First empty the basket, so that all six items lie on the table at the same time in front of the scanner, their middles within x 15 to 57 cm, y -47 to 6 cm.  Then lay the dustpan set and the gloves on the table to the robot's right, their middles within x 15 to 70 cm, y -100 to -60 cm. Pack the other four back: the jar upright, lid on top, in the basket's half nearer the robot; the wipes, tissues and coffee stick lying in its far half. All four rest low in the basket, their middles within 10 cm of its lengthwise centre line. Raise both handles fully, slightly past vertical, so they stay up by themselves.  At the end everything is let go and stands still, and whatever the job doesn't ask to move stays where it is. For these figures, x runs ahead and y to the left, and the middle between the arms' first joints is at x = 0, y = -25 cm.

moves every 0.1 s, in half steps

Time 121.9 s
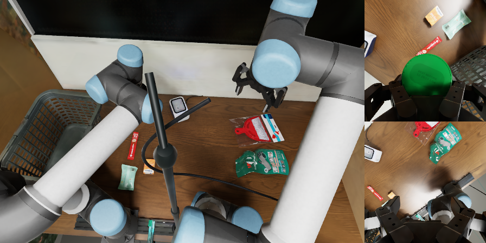C557 R554628350500600500573501432085 L449682383486599506431494428063

L297450398454536460490
L289468394454536462490
L285480392456534464490
L285486390456534464490
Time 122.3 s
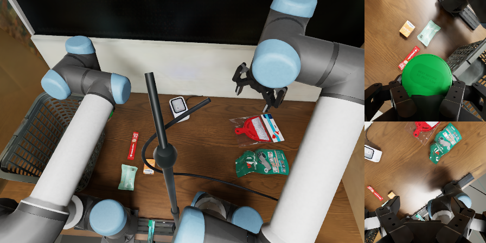C557 R554628350500600500573501432085 L423678371500599487420492440063

L283490390456534466490
L283496390456534466490
L283500390454534466490
L289522394452536464490
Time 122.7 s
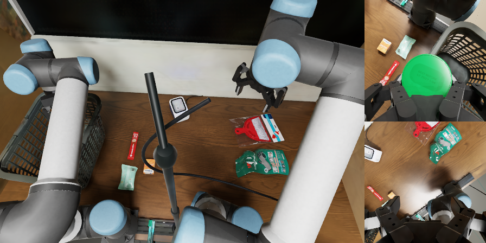C557 R554628350500600500573501432085 L397678358510594467412493454063

L297544396450538462490
L321582409458530468490
L345614421468524474490
L382656441480514484490
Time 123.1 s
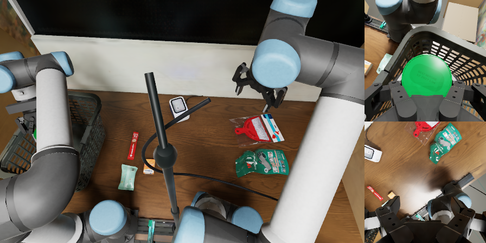C557 R554628350500600500573501432085 L375686347516584449406498467063

L412688457488508490490
L444714470494504496490
L468730482
L484734488
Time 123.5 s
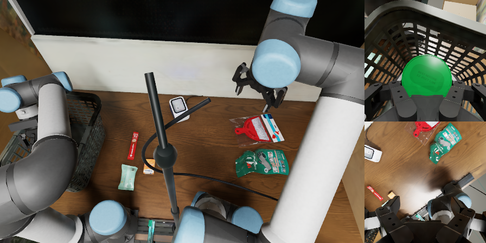C557 R554628350500600500573501432085 L366711344517582446405500469063

L492732492
L498704494
L500676494
L500638496
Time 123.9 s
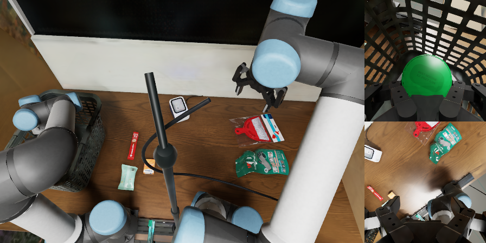C557 R554628350500600500573501432085 L366736343517582445405500469063

L500606496
L500580498
L500562498
L500542498
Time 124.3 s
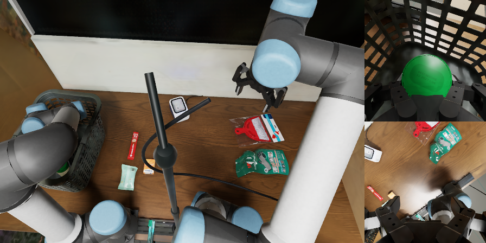C557 R554628350500600500573501432085 L366747343517582445405500469063

L500526498
L500514498
L500508500
L498504500500500500522
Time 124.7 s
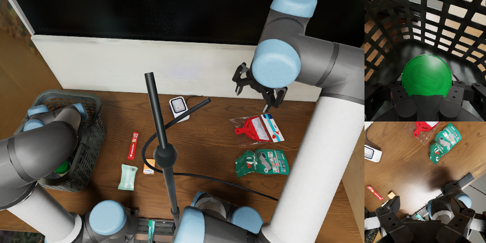C557 R554628350500600500573501432085 L366749343517582445405500469063

L498500500500500500522
L500498500500500500522
L500498500500500500522
L500498500500500500517
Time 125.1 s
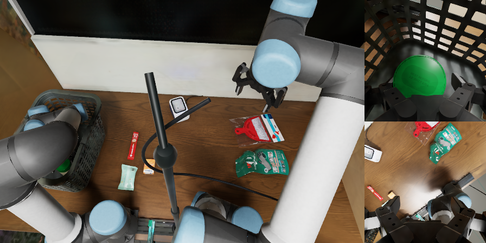C557 R554628350500600500573501432085 L366750343517582445405500469084

hold
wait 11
L496482510
L494466520
L490428534
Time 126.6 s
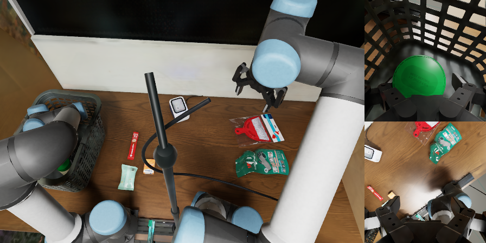C557 R554628350500600500573501432085 L365748344517582445405499469085

L486394544
L490348538
L494312528
L498284516
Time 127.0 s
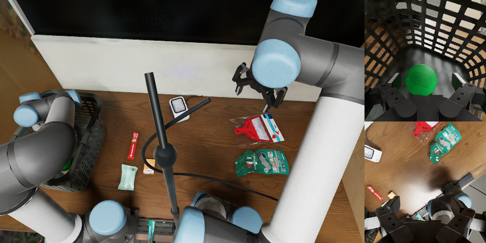C557 R554628350500600500573501432085 L364732348517582445405499469085

L502266508
L516260502
L530260498
L560290494502504500500
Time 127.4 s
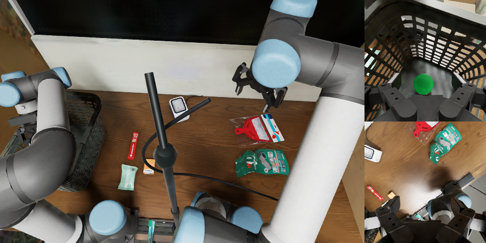C557 R554628350500600500573501432085 L365704349517582445405499469085

L584322491502506500500
L630372487508514500500
L670414485512522500500
L702464482514528502500
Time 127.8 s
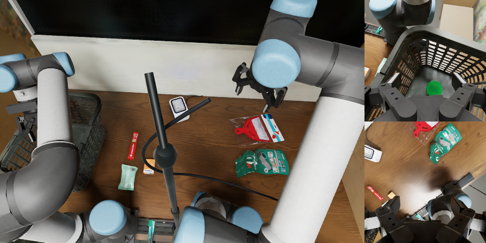C557 R554628350500600500573501432085 L378686348514584447403500474085

L722504480514530502500
L732538478514530502500
L736560478514530502500
L726588478516532502500
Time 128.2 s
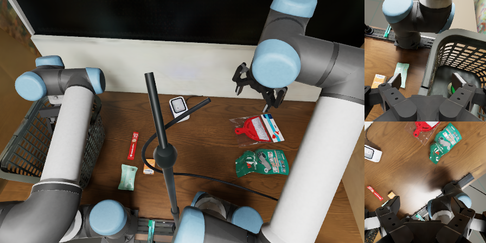C557 R554628350500600500573501432085 L405688347507587451401500486085

L716610478516534502500
L688640481514528502500
L664666481510524500500
L622696485506516500500
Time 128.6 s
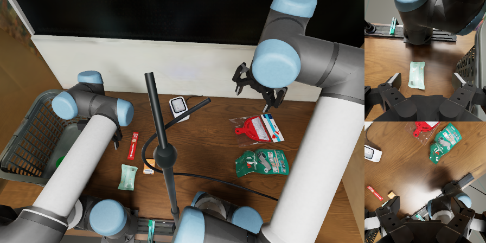C557 R554628350500600500573501432085 L429703345500590457400500499085

L588718487504512500500
L554734490504510500500
L530742490502508500500
L514726490502508500500
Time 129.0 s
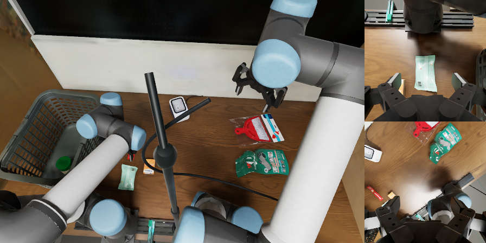C557 R554628350500600500573501432085 L437730345499591459400500503085

L506708490502506500500
L502664490
L500626492
L498582492
